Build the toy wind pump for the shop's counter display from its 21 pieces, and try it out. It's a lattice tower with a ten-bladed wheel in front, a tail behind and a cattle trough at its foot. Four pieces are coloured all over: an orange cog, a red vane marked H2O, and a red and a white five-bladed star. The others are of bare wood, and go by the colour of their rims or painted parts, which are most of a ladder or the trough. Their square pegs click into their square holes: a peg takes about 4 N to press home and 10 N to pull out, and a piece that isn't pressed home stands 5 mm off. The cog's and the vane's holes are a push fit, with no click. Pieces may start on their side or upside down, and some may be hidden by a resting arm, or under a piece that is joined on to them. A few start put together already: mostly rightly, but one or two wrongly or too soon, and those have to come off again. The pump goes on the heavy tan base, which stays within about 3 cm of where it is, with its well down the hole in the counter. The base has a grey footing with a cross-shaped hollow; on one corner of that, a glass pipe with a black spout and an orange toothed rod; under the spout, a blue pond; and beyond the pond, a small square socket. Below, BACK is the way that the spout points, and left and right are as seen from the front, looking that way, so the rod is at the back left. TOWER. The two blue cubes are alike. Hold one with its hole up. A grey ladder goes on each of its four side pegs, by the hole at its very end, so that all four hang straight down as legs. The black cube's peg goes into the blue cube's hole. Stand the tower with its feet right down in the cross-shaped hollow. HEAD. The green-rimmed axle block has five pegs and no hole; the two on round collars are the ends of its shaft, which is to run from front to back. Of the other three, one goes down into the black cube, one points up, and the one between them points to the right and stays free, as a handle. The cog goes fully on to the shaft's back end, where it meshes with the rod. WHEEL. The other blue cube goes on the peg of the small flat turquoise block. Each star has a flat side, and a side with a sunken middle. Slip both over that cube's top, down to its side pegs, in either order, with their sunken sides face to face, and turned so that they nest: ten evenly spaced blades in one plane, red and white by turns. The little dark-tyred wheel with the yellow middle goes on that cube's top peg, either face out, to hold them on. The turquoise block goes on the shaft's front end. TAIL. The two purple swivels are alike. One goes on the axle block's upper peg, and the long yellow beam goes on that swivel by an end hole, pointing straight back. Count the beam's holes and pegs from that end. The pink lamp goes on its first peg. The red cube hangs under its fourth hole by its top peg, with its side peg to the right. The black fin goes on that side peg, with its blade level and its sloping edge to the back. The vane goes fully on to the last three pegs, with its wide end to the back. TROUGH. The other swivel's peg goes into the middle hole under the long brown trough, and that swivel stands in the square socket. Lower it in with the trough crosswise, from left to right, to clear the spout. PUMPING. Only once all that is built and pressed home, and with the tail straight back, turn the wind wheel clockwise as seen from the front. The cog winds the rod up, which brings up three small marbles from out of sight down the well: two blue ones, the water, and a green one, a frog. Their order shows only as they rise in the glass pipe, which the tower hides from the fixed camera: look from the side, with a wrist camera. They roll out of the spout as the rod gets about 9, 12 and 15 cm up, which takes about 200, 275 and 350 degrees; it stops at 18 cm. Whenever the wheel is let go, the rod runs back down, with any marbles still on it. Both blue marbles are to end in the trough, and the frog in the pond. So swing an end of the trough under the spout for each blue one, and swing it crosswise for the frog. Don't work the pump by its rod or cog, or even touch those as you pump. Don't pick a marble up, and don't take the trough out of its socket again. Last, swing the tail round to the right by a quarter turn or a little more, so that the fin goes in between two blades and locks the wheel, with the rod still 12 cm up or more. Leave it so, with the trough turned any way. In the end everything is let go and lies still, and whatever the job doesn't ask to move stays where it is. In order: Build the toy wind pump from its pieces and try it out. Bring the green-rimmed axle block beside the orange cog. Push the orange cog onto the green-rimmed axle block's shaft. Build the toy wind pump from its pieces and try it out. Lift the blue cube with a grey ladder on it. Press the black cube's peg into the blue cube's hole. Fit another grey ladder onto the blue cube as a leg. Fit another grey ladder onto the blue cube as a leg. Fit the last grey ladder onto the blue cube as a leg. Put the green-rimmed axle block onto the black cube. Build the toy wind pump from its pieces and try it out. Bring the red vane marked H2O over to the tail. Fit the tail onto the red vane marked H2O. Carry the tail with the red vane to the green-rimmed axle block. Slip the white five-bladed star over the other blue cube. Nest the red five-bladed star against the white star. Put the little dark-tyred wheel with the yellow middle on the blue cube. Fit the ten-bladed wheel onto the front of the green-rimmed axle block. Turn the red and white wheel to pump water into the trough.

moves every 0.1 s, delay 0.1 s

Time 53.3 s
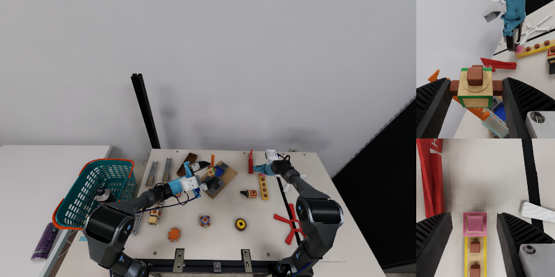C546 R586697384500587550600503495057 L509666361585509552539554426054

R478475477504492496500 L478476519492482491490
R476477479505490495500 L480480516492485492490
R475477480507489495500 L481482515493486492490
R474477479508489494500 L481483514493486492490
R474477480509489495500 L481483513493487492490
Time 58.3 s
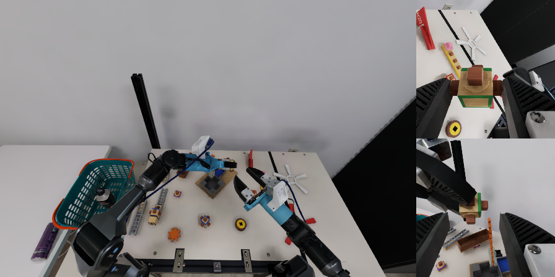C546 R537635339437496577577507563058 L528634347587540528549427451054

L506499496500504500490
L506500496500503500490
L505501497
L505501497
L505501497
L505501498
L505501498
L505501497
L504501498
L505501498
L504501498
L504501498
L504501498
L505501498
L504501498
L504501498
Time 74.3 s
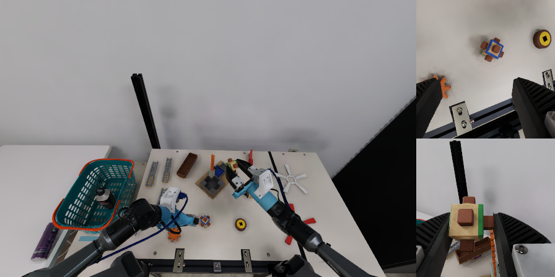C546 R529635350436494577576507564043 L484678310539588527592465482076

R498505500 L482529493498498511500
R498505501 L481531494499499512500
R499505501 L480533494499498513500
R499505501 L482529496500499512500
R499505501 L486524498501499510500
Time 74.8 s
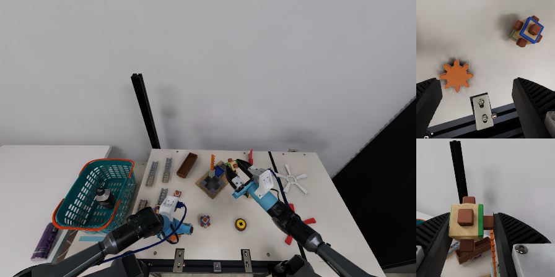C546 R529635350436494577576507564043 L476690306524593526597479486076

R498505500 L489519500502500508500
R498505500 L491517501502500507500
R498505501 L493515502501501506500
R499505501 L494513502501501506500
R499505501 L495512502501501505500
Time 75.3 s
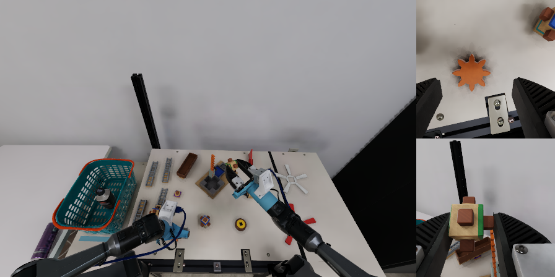C546 R529635350436494577576507564043 L473695306516595527598487486076

R499505501 L495511502501501505500
R498505500 L496510502501501504500
R498505500 L497509501501501504500
R498505500 L497508501501501503500
R499505501 L498507502501501503500
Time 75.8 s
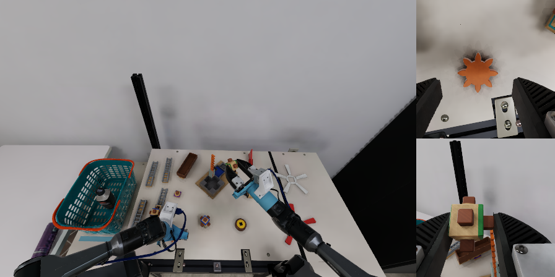C546 R529635350436494577576507564043 L471698305512595528599492486076

R499505501 L499506502
R499505501 L500504502
R499505501 L500504502
R498505500 L500504502
R498505500 L500504502
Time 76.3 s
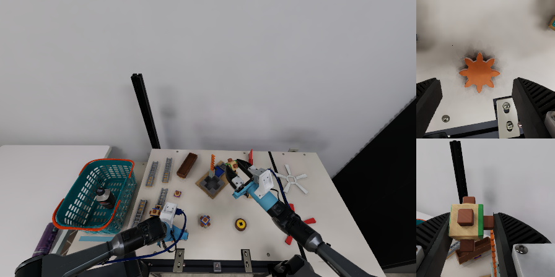C546 R529635350436494577576507564043 L471698305511595528599492486076

R498505500 L500504502
R499505501 L500504502
R499505501 L500503501
R499505501
R498505500
R498505500
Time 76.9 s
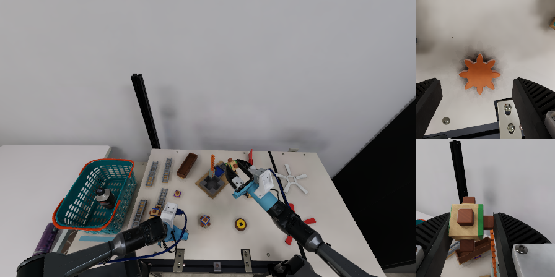C546 R529635350436494577576507564043 L471699306510595528599494485076

R499505501
R499505501
R499504501
R499504501
R499504501
R499504500
R499504500
R499504501
R499504501
R499504501
R499504501
R499504501
R499503500
R500503500
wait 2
L501508502
L502515503
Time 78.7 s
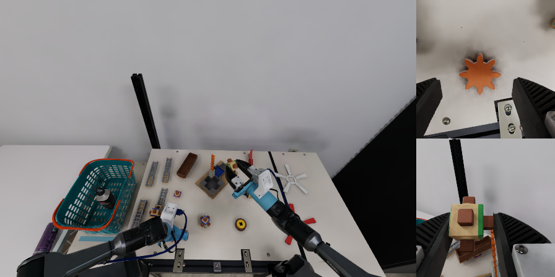C546 R528636350436495576576508564043 L471700306510595528599494485076

L501513503
L501512504
L501512505500500499500
L501512505
L501510504
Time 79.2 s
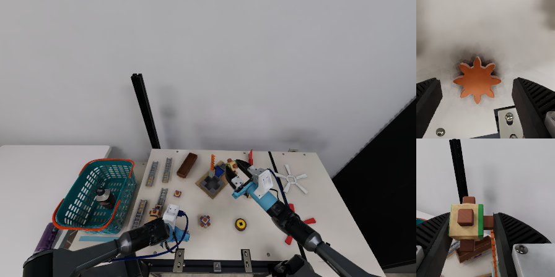C546 R528636350436495576576508564043 L472706307511595528599493485076

L500508503
L500508503
L499509503
L500508503
L500505503
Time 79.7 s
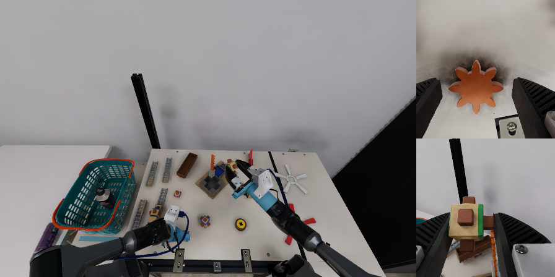C546 R528636350436495577576508564043 L472710307510596527599494485076

L499503502
L499501502
L499501501
hold
hold
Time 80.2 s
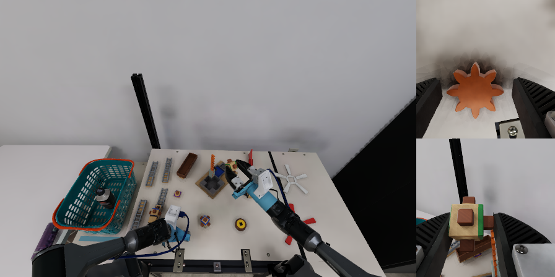C546 R528636350436495577576508564043 L472710308510596527599494484076

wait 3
L499500501500500500460
L499500501500500500460
L499500500500501500460
L500500500500501500460
L500500500500500500460
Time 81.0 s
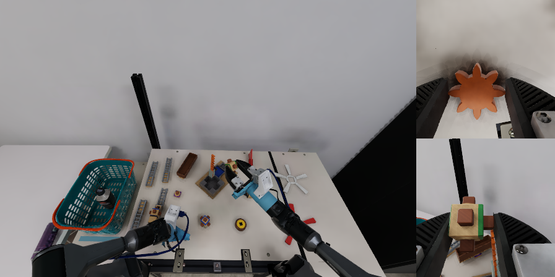C546 R528636350436495577576508564043 L472711308510596528599494484060

L500500500500500500460
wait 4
R494504496504498496490 L500491500
R489509492507495492490 L500482500
R483515486512491488490 L501470499500499499490
R478517481515488486490 L503461498500498496490
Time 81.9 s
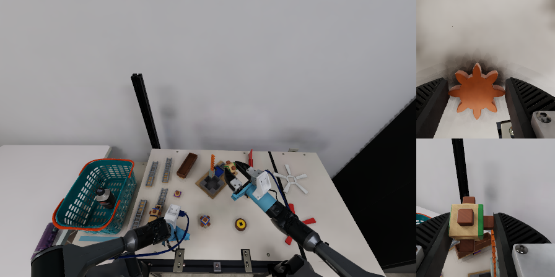C546 R526640348433497574574500567043 L472707309510595528599495484060

R476519475517485486490 L507457494499496489490
R476519472517484486490 L511455490499495483490
R477519468516483488490 L515454489498494479490
R478519466515483489490 L517453490498494477490
R485513475511488493490 L513464492499496483490
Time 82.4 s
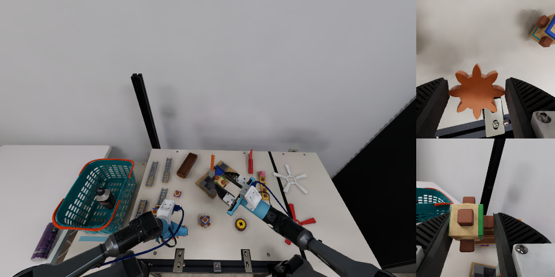C546 R516650338418500557554473579043 L474691306526593527596475492060

R487513473510488494490 L514464494500496483490
R486514469509486494490 L515460496500495482490
R488513472508487495490 L514462498500495483490
R490510475507488496490 L516459500500496483490
R492507478506490498490 L517456501501496482490
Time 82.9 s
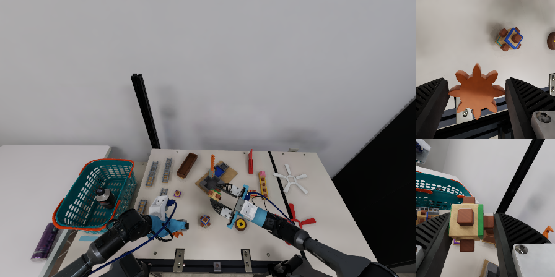C546 R510657328410504543538460584043 L479678306543586528589455501060

R494505480505491499490 L516456502501496483490
R496502487504494499490 L517455506502497483490
R498499493502497500490 L518454509502498483490
R499498497 L520452511503498482490
R499497498 L521454515504501482490
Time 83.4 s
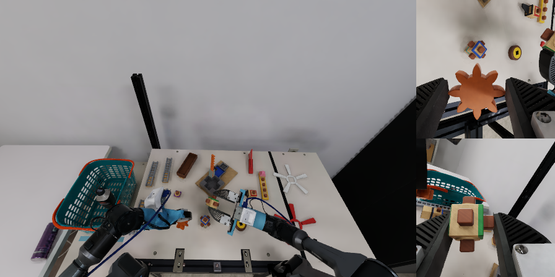C546 R508658323407505536531457585043 L484662310559574533577436506060

R500497499 L521460518503503484490
R500497499 L519466518503505487490
R500497499 L517471514503505489490
R500497499 L515477511505507491490
R500497499 L514482509505508492490
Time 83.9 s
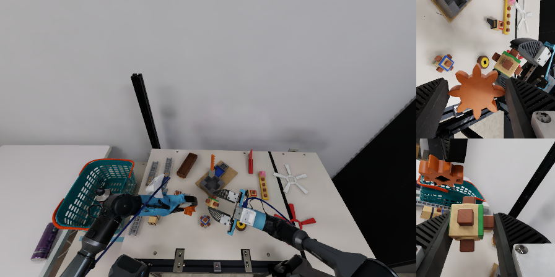C546 R508658323407505536530457585043 L490652317571563533566424503060

R500498499 L513485508505508494490
R500497499 L512485506505507494490
R500497500 L510486505505506495490
R501497500 L509486505504505495490
R501497500 L508487504504505495490
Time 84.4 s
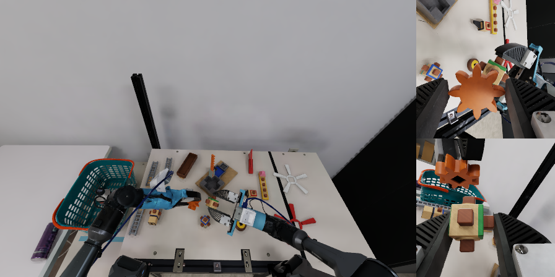C546 R508659323407505536530457585043 L493650321576558530561421495060

R501497500 L509487503504505495490
R500497500 L510488503504506495490
R500497500 L508489501504505496490
R500497500 L506490499503504497490
R500497500 L504490498502503498490
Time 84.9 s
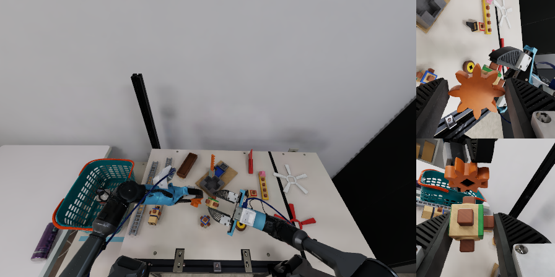C546 R508659323407505536530457585043 L495650323579555528559420490060

R501497500 L504491498501502498490
R500497500 L504490498501502498490
R500497500 L504490498502502498490
R500497500 L504490497502502498490
R500497500 L504491497501502498490
R500497500 L503491497501501498490
R500497500 L503490498501501497490
R500497500 L503491498501501497490
R500497500 L504491497501502498490
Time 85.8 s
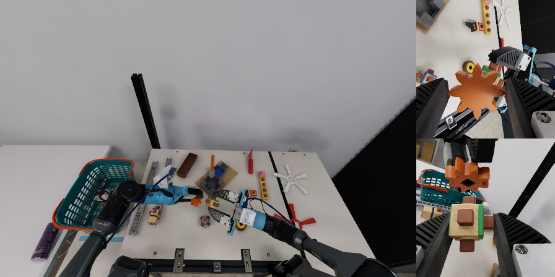C546 R508659323407505536531457585043 L495650323579555528559420490060

R500497500 L504491497502502498490
R500498499 L504491497502502498490
R500498500 L503491497501502498490
R500498500 L503491497501502498490
R500498500 L504491497502502498490
L504491497502502498490
L504491497502502498490
L503491498502501498490
L503491498502501498490
L503491498502501498490
L503491498502501498490
L503491498502501498490
L503491498
L503492498
L502494498
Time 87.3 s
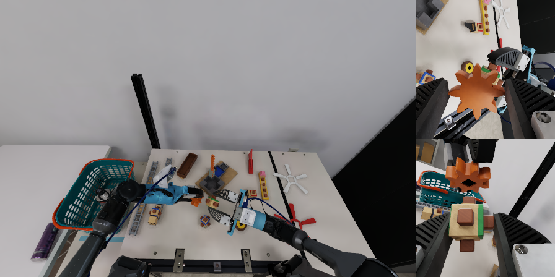C546 R508658323407504536531457585043 L495649323580554528558419490060

L502495498
L502496498
L506497498502502499490
L510499498503503499490
L511500498504503499490
L508501500503502499490
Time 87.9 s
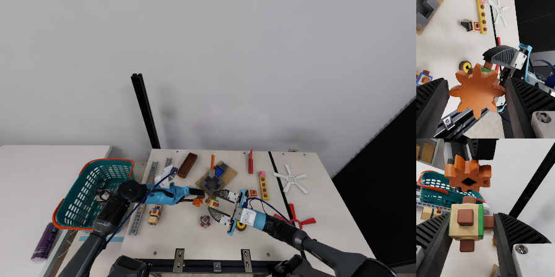C546 R508658323407504536531457585043 L498648322581553527557419486060

L507503500
L508505500501501499490
L509507500
L508507500501501500490
L506506500
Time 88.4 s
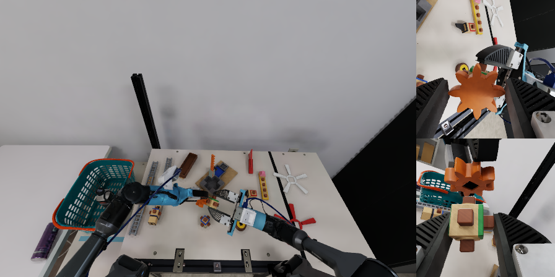C546 R508658323407504536531457585043 L501648322582551527556419483060

L504506501
L502506501
L501506501
L500506501
L500506501
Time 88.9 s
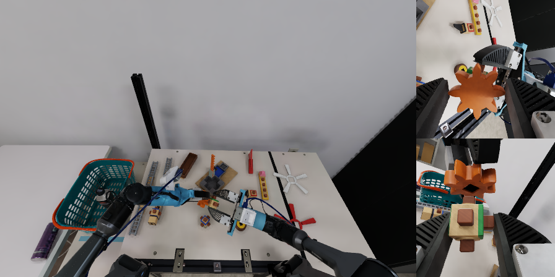C546 R508658323407504536531457585043 L501648322582550527556419482060

L500506501
L500505501
L501505501
L500504500
L500503500
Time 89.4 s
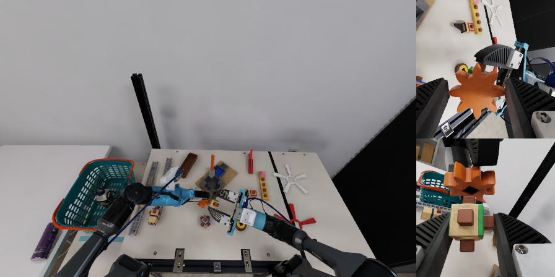C546 R508658323407504536531457585043 L501649322582551527556419482060

L501503500
L500503500
L500503500
L500503500
L500503500
L500502500
L500502501
L501501501
hold
L500502501499500499490
L500503501
L501503500
L502504500
L502504500
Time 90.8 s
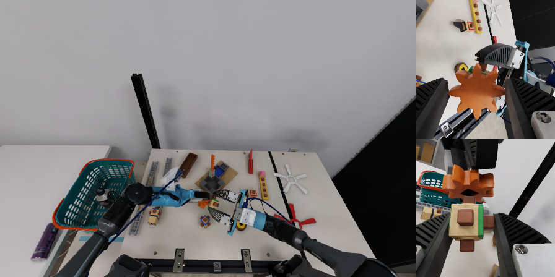C546 R508658323407504536531457585043 L502650321582551526556419482060

L502504501
L503503501
L504503500
L503504500
L503505500
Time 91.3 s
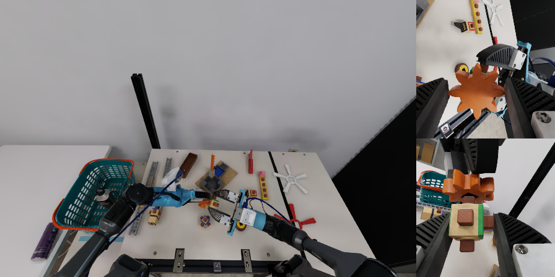C546 R508658323407504536531457585043 L502651322582551527556419482060

L503505500
L503505500
L503506500
L503506499
L503506498
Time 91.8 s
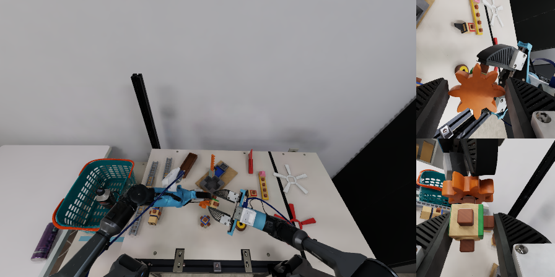C546 R509658324407505537531457585043 L503651322582550528556419482060

R499498498 L502505498
R499498498 L502505498
R499498498 L502505498
R499498498 L502505498
R499498498 L502505498
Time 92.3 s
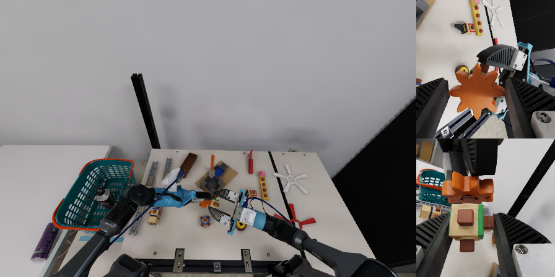C546 R509659324407505537531457585043 L503652322582550528556419482060

R499498498 L502505498
R499498498 L502504497
R499498498 L502503497
R499497498 L502502497
R499497498 L502502498
R499497498 L500501498
R499497498 L499500498
R499497498 L498500500
R499497498 L497500501
R500497499 L497500500
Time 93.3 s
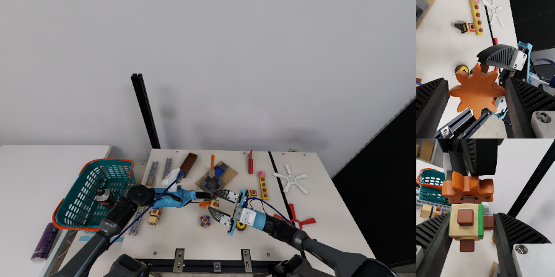C546 R509659323407505537531457585043 L503652322582550527555419482060

R500498500 L497501498
R500498500 L498500497
R500498500 L499500497
L500500498
R500498500 L500499499
